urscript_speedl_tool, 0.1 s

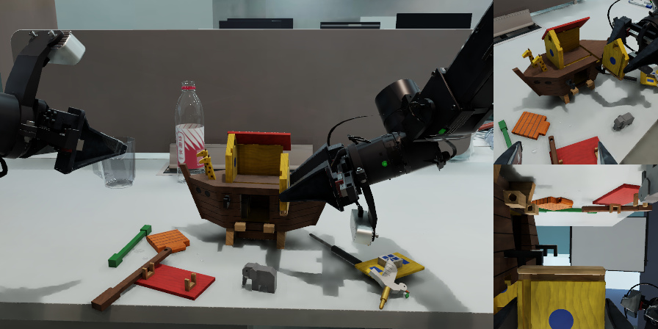R 61 190 581, -92 37 15, -16 1 -99, 56. L -161 107 484, 65 32 69, 72 2 -69, 51. Camera 306, 0 26 96, 100 0 0

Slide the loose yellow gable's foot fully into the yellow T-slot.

speedl(in_tool([0.000, -0.003, -0.004, 0.00, 0.00, 0.00]), a=5) # right
rq_move(213) # right
speedl(in_tool([0.000, 0.000, 0.000, 0.00, 0.00, 0.00]), a=5) # left
rq_move(111) # left
